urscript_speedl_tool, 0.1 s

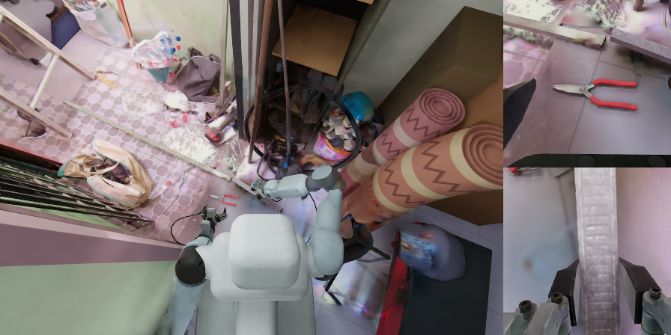R 50 1534 382, -24 96 14, 55 2 84, 32. L -187 1362 273, 11 61 79, 99 -2 -12, 101. Camera 1643, 1 94 35, 100 -1 0

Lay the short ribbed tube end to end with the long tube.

speedl(in_tool([0.005, 0.049, 0.062, 0.05, -0.01, -0.23]), a=5) # right
rq_move(255) # right
speedl(in_tool([0.000, 0.000, 0.000, 0.00, 0.00, 0.00]), a=5) # left
rq_move(0) # left
